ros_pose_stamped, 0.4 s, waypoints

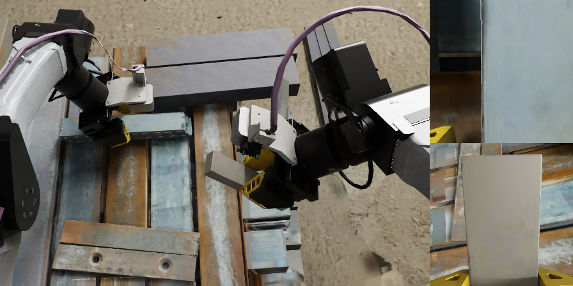R 314 -34 183, -1 74 -67, 99 -7 -9, 32. L 506 185 17, 3 -41 -91, -100 -9 1, 57. Camera 48 9 735, 50 1 -86, 1 -100 0
right_pose: {position: {x: 0.3140, y: -0.0339, z: 0.1831}, orientation: {x: -0.681, y: -0.610, z: -0.267, w: 0.305}}
right_gripper: {position: 0.0319}
left_pose: {position: {x: 0.5056, y: 0.1853, z: 0.0167}, orientation: {x: 0.722, y: -0.659, z: 0.152, w: 0.144}}
left_gripper: {position: 0.0572}

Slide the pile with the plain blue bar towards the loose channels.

right_pose: {position: {x: 0.3335, y: -0.0319, z: 0.1854}, orientation: {x: -0.679, y: -0.616, z: -0.290, w: 0.274}}
right_gripper: {position: 0.0000}
left_pose: {position: {x: 0.5023, y: 0.1758, z: 0.0716}, orientation: {x: 0.730, y: -0.645, z: 0.171, w: 0.148}}
left_gripper: {position: 0.0676}
